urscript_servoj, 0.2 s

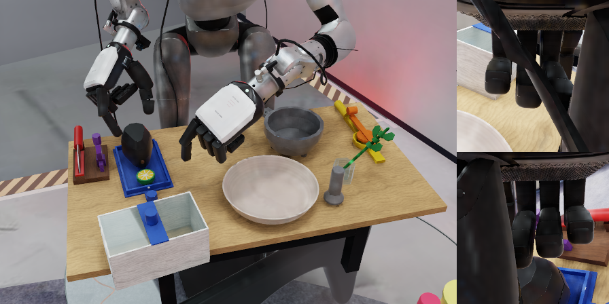R joints 51 -36 6 -41 -3 -3 -60, 55 -227 275, 49 43 -76, 59 -81 -7, 78, tips 8 66 198, -10 200 195, -14 78 131, -32 79 122, -51 87 115. L joints -73 32 -40 -11 39 -7 -37, 181 -99 263, -60 -18 -78, -29 96 0, 76, tips -47 -65 184, -71 -199 181, -50 -79 119, -66 -78 108, -83 -83 96. Camera 949 -281 874, -76 22 -62, 28 96 0
servoj([0.8963, -0.6258, 0.1038, -0.7181, -0.0573, -0.0502, -1.0507]) # right
rq_move(66) # right
set_thumb([0.008, 0.066, 0.198]) # right
set_index([-0.010, 0.200, 0.195]) # right
set_middle([-0.014, 0.078, 0.131]) # right
set_ring([-0.032, 0.079, 0.122]) # right
set_little([-0.051, 0.087, 0.115]) # right
servoj([-1.2731, 0.5581, -0.6974, -0.1835, 0.6768, -0.1135, -0.6511]) # left
rq_move(70) # left
set_thumb([-0.047, -0.065, 0.184]) # left
set_index([-0.071, -0.199, 0.181]) # left
set_middle([-0.050, -0.079, 0.119]) # left
set_ring([-0.066, -0.078, 0.108]) # left
set_little([-0.083, -0.083, 0.096]) # left

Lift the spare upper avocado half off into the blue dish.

servoj([0.8238, -0.6186, 0.1209, -0.6577, -0.0508, -0.0398, -1.0445]) # right
rq_move(43) # right
set_thumb([0.008, 0.066, 0.199]) # right
rq_move(80) # left
set_thumb([-0.047, -0.064, 0.183]) # left
set_index([-0.071, -0.200, 0.181]) # left
